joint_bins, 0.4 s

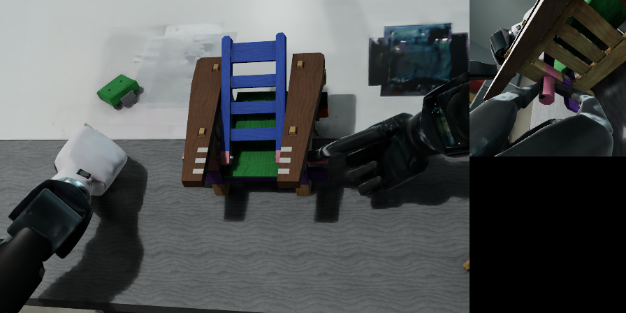R joints -78 -40 112 22 113 15 16, 463 -76 74, -23 96 -14, 58 2 -81, 16, tips 3 92 172, 5 132 184, -7 91 119, -28 92 121, -46 95 119. L joints -23 24 -25 -10 103 -5 -50, 466 250 6, 20 45 -87, 92 -38 1, 12, tips 14 108 163, 16 147 169, 22 103 108, 41 105 108, 58 110 105. Camera -27 -184 720, 58 25 -77, 16 -97 -19

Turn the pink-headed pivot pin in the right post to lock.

129 126 128 121 125 116 121 31 128 128 128 128 128 128 128 128 128 128 128 128 128 128 128 127 134 125 112 125 120 121 0 128 128 128 128 128 128 128 128 128 128 128 128 128 128 128
